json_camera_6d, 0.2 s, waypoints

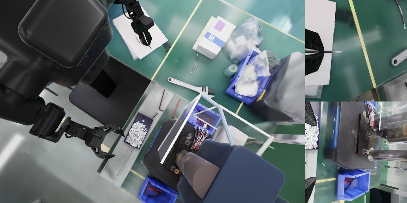R -144 222 837, 73 45 51, -43 89 -16, 95. L -28 -351 1053, 29 49 82, -76 64 -11, 5. Camera 1038, 0 -16 -99
{"right": {"position": [-0.144, 0.222, 0.837], "rotation": [0.521, 0.105, -0.847, -0.434, 0.887, -0.158], "gripper": 0.095}, "left": {"position": [-0.028, -0.351, 1.053], "rotation": [0.584, 0.591, -0.557, -0.758, 0.643, -0.113], "gripper": 0.005}}

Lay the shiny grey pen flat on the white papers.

{"right": {"position": [-0.144, 0.222, 0.837], "rotation": [0.521, 0.105, -0.847, -0.434, 0.887, -0.158], "gripper": 0.095}, "left": {"position": [-0.064, -0.420, 1.068], "rotation": [0.556, 0.627, -0.545, -0.785, 0.611, -0.098], "gripper": 0.000}}
